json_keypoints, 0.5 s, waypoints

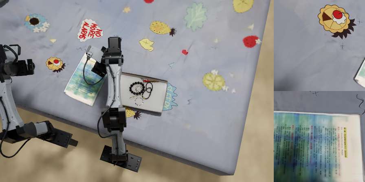R 398 54 224, 5 66 -75, 100 -5 2, 89. L 242 344 316, 44 17 -88, 38 -92 1, 98. Camera -4 -291 1366, 27 9 -96, 31 -95 0
{"right": {"points": [392.4, -25.5, 313.7, 343.8, 56.4, 222.5, 452.9, 50.8, 224.9]}, "left": {"points": [188.7, 323.0, 421.4, 264.1, 289.1, 316.3, 219.0, 398.2, 315.1]}}

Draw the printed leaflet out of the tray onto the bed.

{"done": true}
